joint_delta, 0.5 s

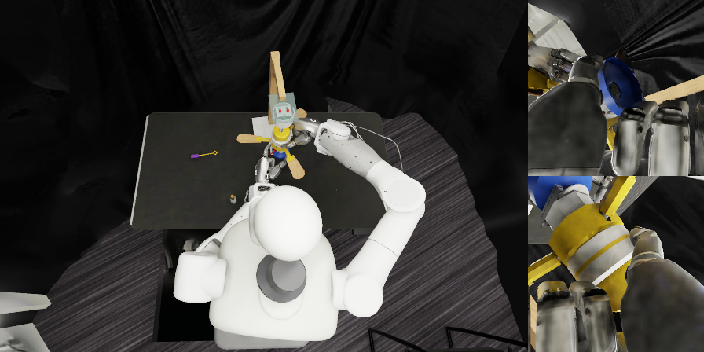R joints 105 -30 -35 74 -45 5 11, 544 6 261, -20 67 -72, -96 -26 2, 76, tips -52 -59 203, -50 -149 201, -17 -80 100, 3 -81 93, 21 -87 83. L joints 13 -3 54 75 -96 -44 2, 528 5 159, 71 -71 1, 71 71 -3, 68, tips -44 66 201, -45 149 201, -13 80 100, 8 81 93, 26 87 83. Camera 1 43 1275, 35 2 -94, 9 -100 1

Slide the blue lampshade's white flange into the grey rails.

R500500500500500500500457t500500500 L512503505485508507507456i500500500r500500500
